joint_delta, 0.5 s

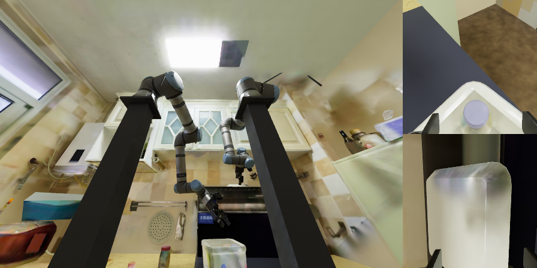R joints -79 -171 -107 57 82 96, 656 -354 524, 76 0 -65, -65 0 -76, 87. L joints -109 -197 -54 -32 49 111, 450 -179 227, -38 -57 -73, -82 57 -2, 88. Camera -459 -25 305, 83 1 55, 0 -100 0

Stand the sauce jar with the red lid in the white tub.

R500500500500500500501 L629505478463669762500
